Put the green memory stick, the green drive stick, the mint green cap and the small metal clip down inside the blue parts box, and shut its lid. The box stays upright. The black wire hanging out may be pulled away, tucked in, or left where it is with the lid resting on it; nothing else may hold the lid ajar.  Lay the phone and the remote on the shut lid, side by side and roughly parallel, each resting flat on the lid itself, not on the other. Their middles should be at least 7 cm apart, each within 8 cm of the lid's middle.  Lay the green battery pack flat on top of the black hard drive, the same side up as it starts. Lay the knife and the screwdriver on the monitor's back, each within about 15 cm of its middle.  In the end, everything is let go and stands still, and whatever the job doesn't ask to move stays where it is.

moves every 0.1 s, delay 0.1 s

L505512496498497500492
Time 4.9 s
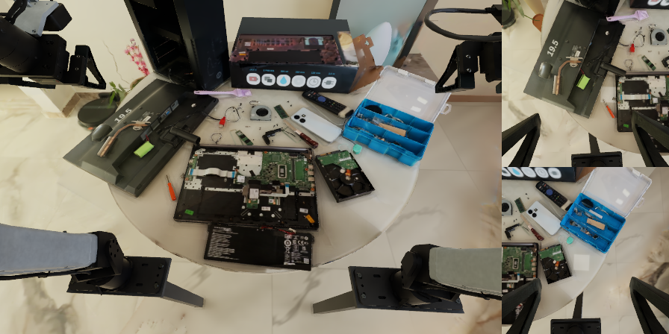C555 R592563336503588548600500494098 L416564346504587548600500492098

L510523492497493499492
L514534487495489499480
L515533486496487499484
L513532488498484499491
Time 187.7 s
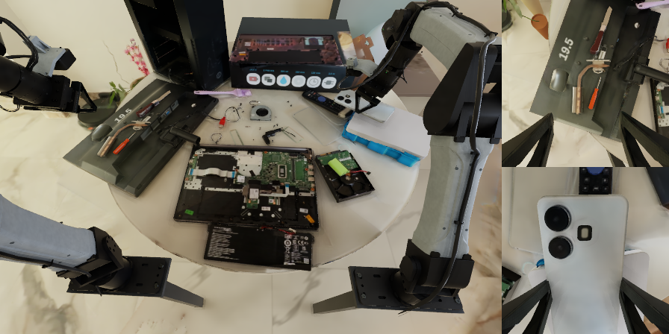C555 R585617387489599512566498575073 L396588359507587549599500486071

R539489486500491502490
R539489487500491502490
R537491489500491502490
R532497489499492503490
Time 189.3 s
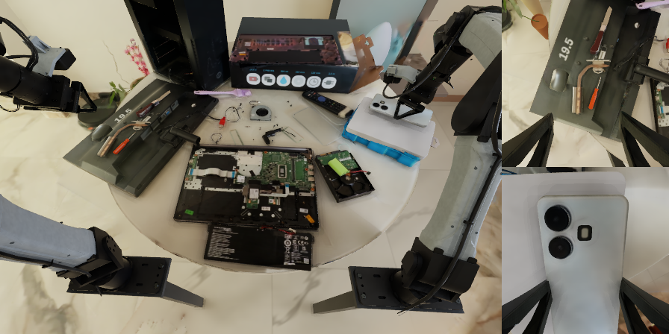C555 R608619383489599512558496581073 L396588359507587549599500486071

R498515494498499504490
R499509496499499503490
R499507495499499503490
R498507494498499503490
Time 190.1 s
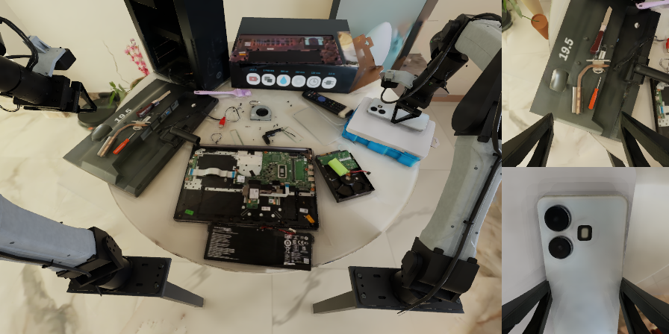C555 R608622382487599511558499582073 L396588359507587549599500486071

R499500498
R498500498
R499500498
R499500498
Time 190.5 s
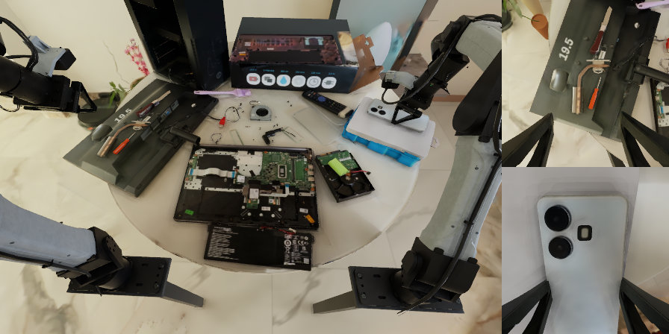C555 R608622382486598511557499582073 L396588359507587549599500486071

R499500498
hold
hold
hold
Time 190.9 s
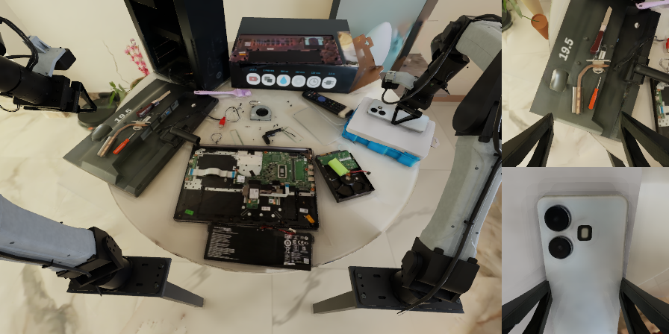C555 R608622381486598510557500582073 L396588359507587549599500486071

hold
hold
hold
R500500501500500500516
R500500501500500500516
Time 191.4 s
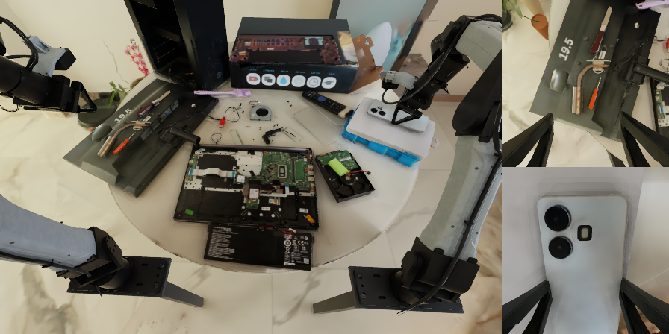C555 R608622381486598510557500582073 L396588359507587549599500486071

R500500501500500500515
hold
hold
hold
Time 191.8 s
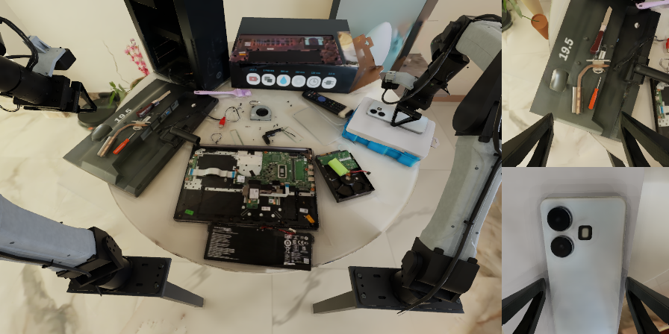C555 R608622381486598510557500582088 L396588359507587549599500486071

R501491501
R501483500
R490481506501501502500
R479485509501503504500
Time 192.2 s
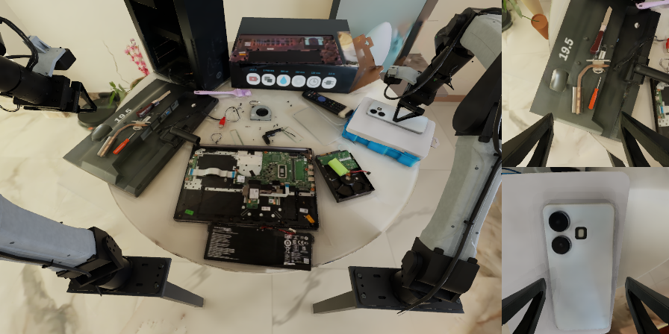C555 R608616383487598514557496582088 L396588359507587549599500486071

R468496513501504507493
R458503517501506509493
R456505520502506510495
R458504524504508510494
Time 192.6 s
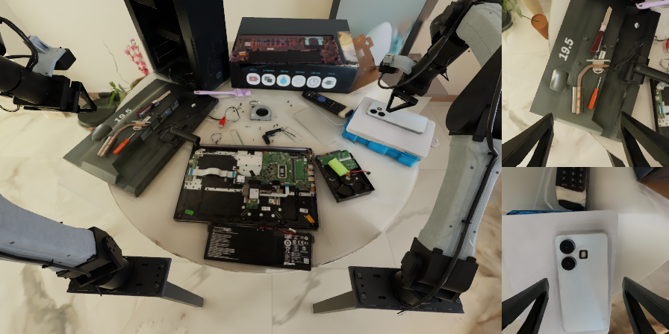C555 R598613387481597516559498581081 L396588359507587549599500486071

R461502528506509509495
R463501529507509509500
R462505531507508508495
R461509532506508508495
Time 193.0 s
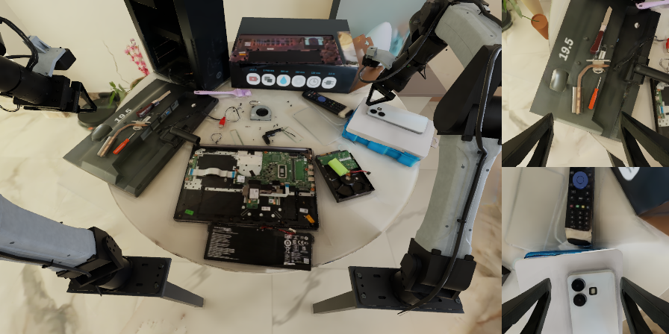C555 R586612393475594523564499577074 L396588359507587549599500486071

R465512530505507508500
R467517529505507507500
R471519528505506506500
R479515524505505504500
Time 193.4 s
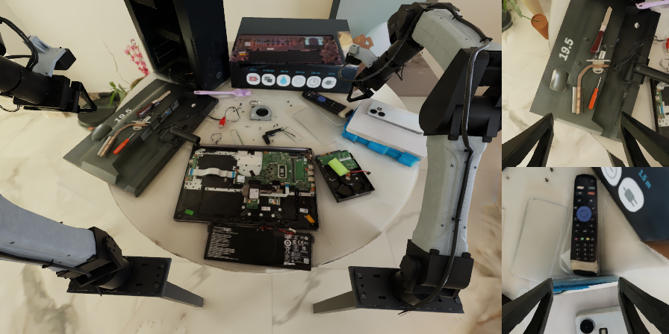C555 R575615400470592527567500574072 L396588359507587549599500486071

R482521519502504503500
R486524516501503502500
R488524515501503502500
R489520514502502501500
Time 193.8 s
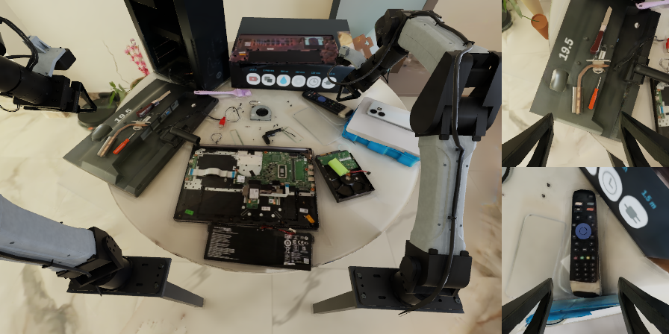C555 R571620404469591528569501573072 L396588359507587549599500486071

R490516513502502501500
R491515511
R492516510
R493516510
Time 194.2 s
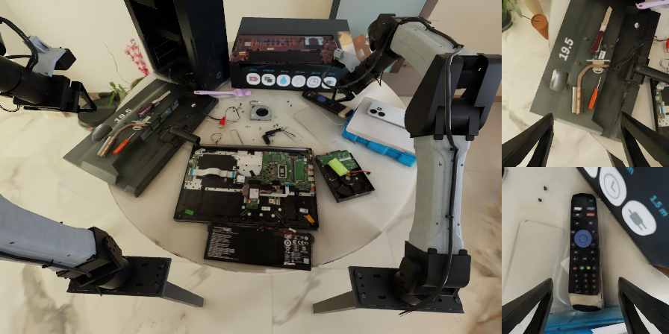C555 R569622406468590529569501572072 L396588359507587549599500486071

R493515510
R493513510
R495510510
R496508509
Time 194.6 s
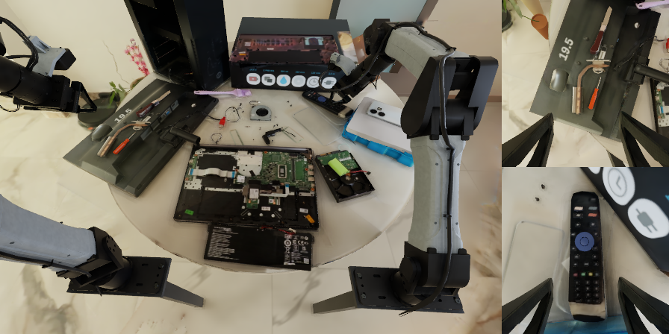C555 R567625406468590528569502572072 L396588359507587549599500486071

R498507508
R498506508
R498505508
R498505507
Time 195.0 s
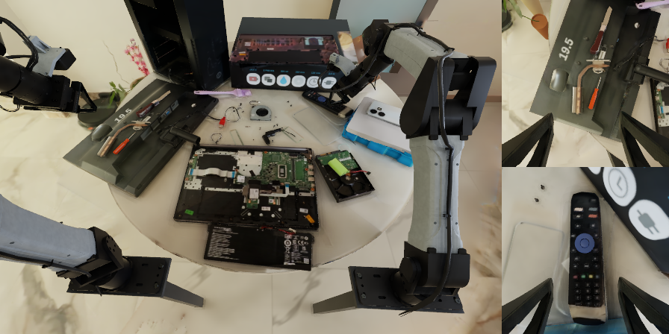C555 R567625407468590529569502572072 L396588359507587549599500486071

R498505506
R499503504
R500502502
R501503500
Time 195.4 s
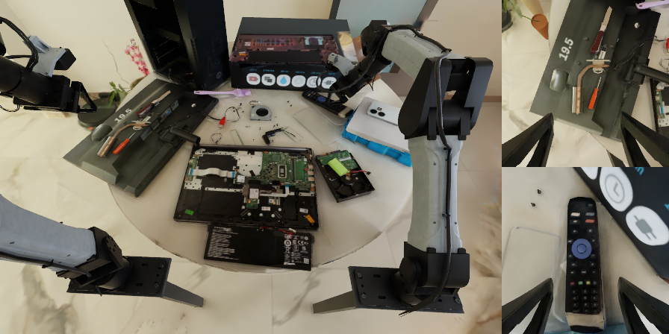C555 R566626409468590531570500572072 L396588359507587549599500486071

R501503499
R501502499
R501502498
R501502498
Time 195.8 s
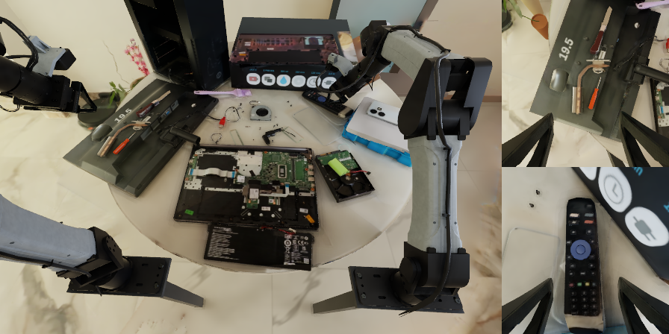C555 R566626409468590531570500572072 L396588359507587549599500486071

hold
hold
hold
hold
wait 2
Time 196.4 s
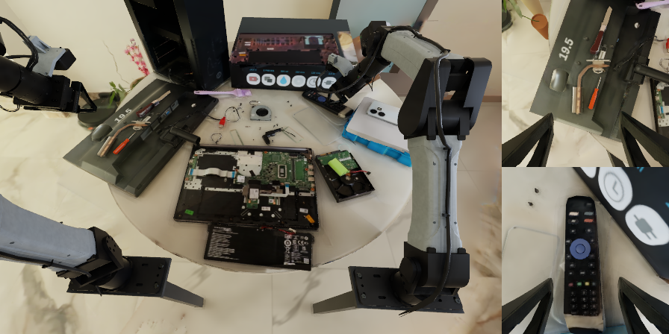C555 R567627408469590530570500572072 L396588359507587549599500486071

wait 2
R500498500
hold
R500498500
R500498500
R496504502
R493511504
R491516505
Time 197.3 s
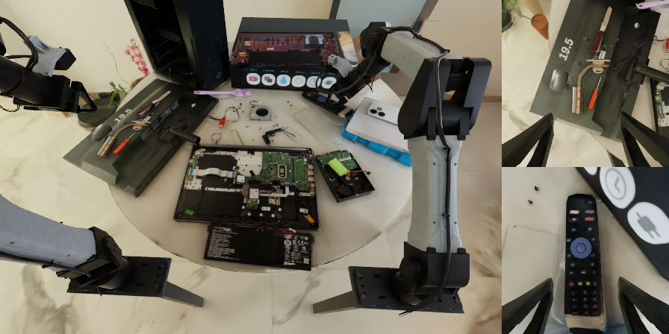C555 R566627408469590530570500572072 L396588359507587549599500486071

R491522505
R494525503
R497526502
R499525498497501500500
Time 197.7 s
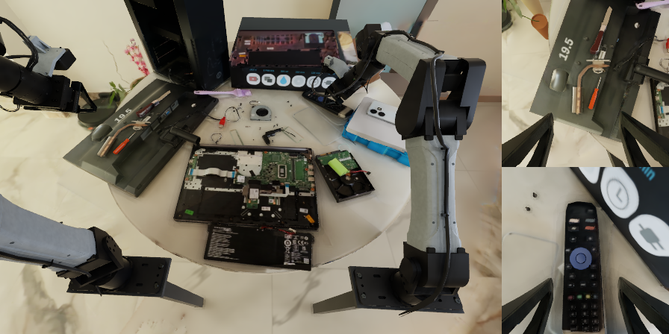C555 R564629411468588534569497572072 L396588359507587549599500486071

R499522495496501500500
R499520494495501500500
R499519493494501499500
R499518492494501499500
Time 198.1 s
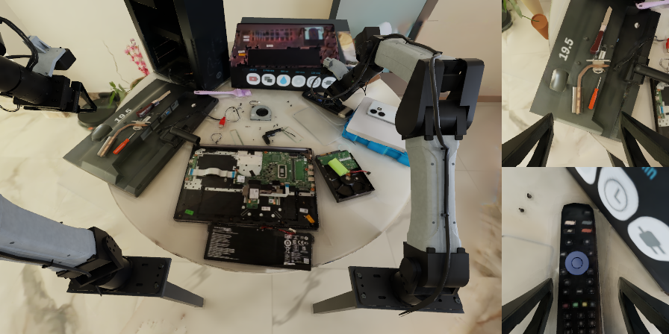C555 R564630412468588535569496572072 L396588359507587549599500486071

R499518492494501499500
R499517492494501499460
R500516493495500499460
R500513493496500499460
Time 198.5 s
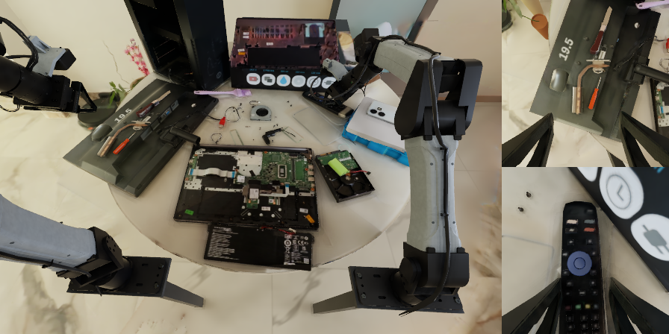C555 R564632412468588534570498571044 L396588359507587549599500486071

R500512493496500499460
R500512494496500499460
R500512493496500499460
R497507494496500499490
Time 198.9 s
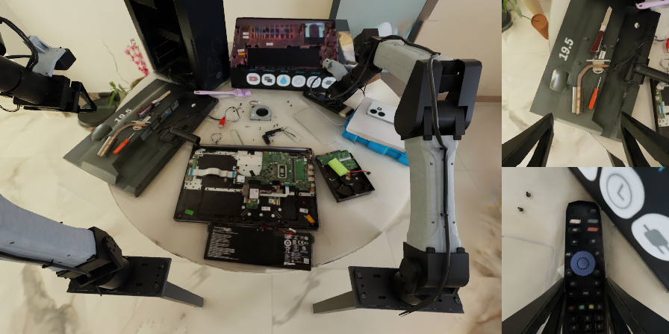C555 R564632412468588534570498571044 L396588359507587549599500486071

R494502495496500499490
R495492495497500499490
R496481495
R497468494500499499490
R499456497503499500490
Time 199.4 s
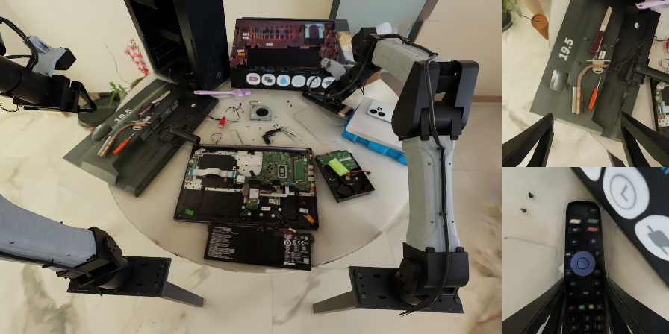C555 R563630411469590531571500571044 L396588359507587549599500486071

R499453500505499501490
R499450502507499501490
R499455503507499501490
R499460505508499501490
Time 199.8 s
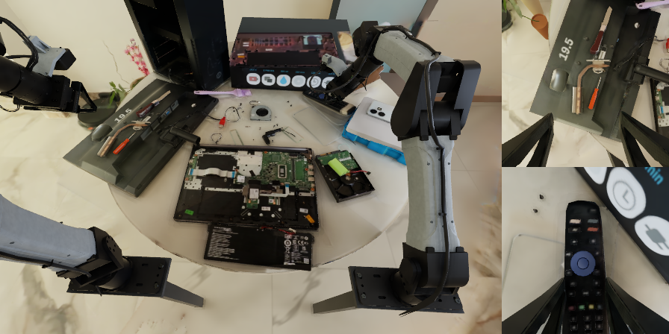C555 R562627408469591528570502571044 L396588359507587549599500486071

R500458509510499501490
R501459512511500501490
R502459512511500501490
R502459513512500501490
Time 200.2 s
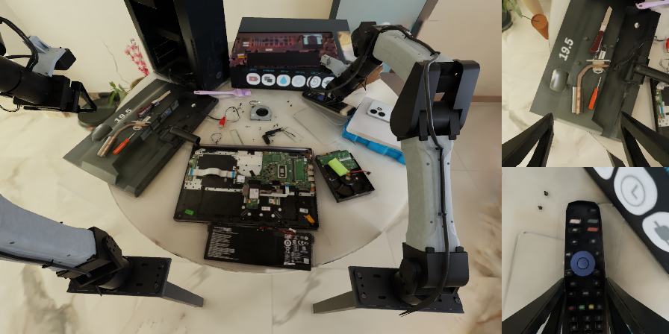C555 R562627407469591527570503571044 L396588359507587549599500486071

R502461512511500501490
R501465510510499501490
R500472509508499501490
R499484506505499501490
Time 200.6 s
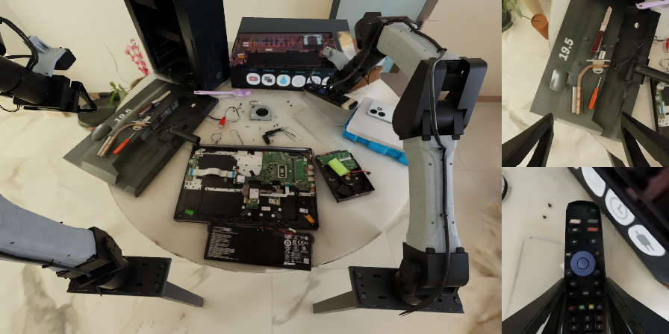C555 R562618409469589533570498571044 L396588359507587549599500486071

R499497503
R499505500
R499506500
R499506500
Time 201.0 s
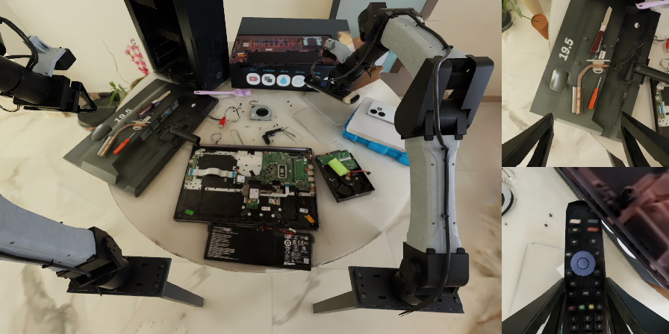C555 R562616410469588535570496571044 L396588359507587549599500486071

R499506500
R500506500
R500506500
R500506500
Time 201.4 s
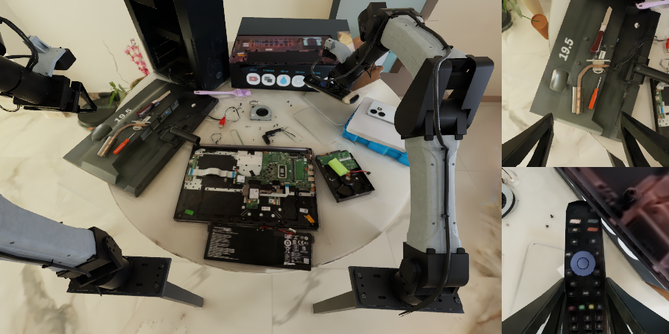C555 R561616410468588535570496572044 L396588359507587549599500486071

R501506499
R501506499
R501506499
R501506499
R501506499
R501506499
R500506499
R500506499
R500505499
R500503499
hold
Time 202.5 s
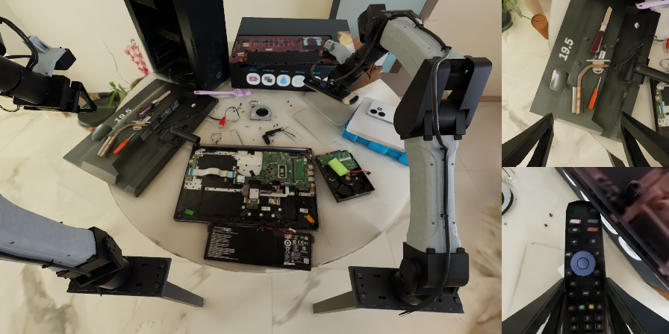C555 R562617410468588535570497572044 L396588359507587549599500486071

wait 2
R508496489500499500490
R516493479499498500490
R524485469500497500490
R529465471506497499490
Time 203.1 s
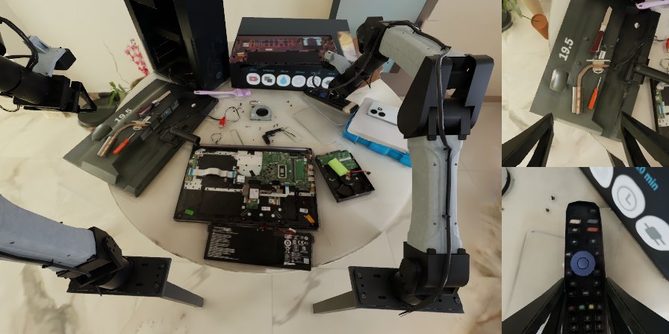C555 R564624403467591526568504573009 L396588359507587549599500486071

R532460471508496499490
R519466484508496499500
R516476482506495499500
R500500500500500500500
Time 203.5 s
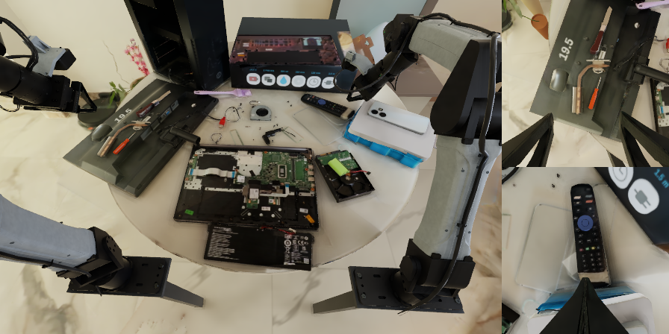C555 R575617396467590530568500573000 L396588359507587549599500486071

R500500500500500500500
R498495506
R500495503
R498495503
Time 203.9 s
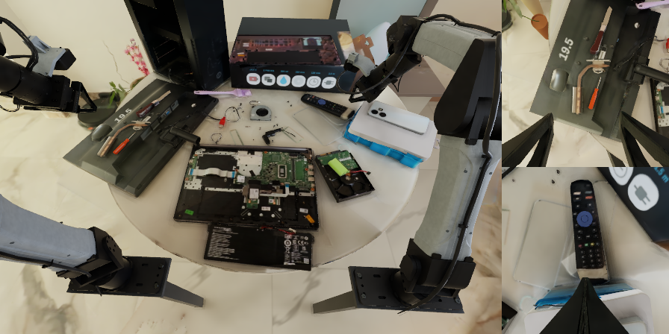C555 R575618395467590529567501574000 L396588359507587549599500486071

R498496503
R493498509505500500534
R488500515509500500534
R484506518510500500540
R481509516509500501537
R483506516509500501528
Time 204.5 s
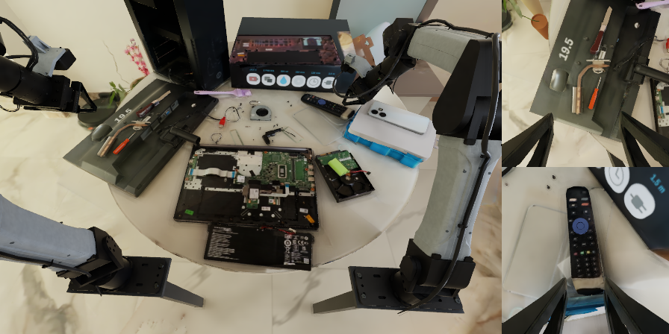C555 R572621399467588535567496574060 L396588359507587549599500486071

R488504515508501501510
R491503512507502500500
R493504509504502500500
R493506505
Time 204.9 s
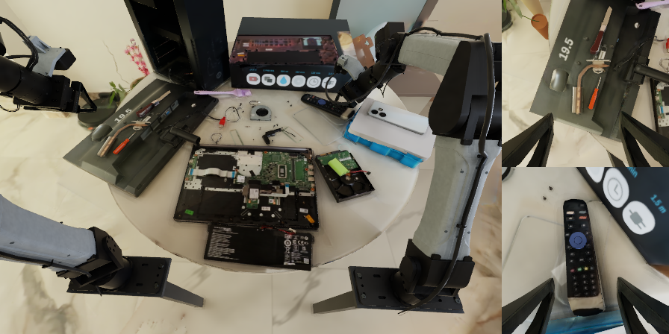C555 R569622403466585541567491574069 L396588359507587549599500486071

R494507504
R495511503
R495514502
R496514500
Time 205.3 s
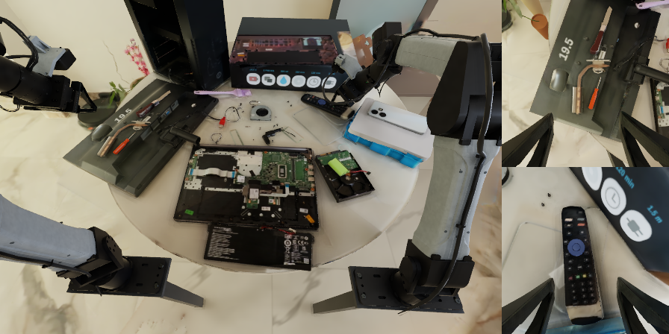C555 R568622405466584543567489574069 L396588359507587549599500486071

R497512499
R498509498
R498508498
R498508498
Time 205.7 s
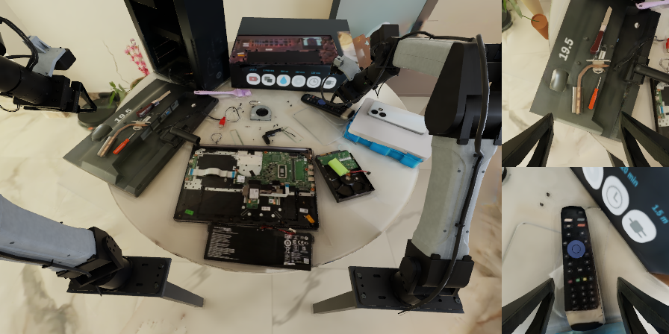C555 R567623405466584543567489574069 L396588359507587549599500486071

R498508498
R498508498
R500506498
R501503499
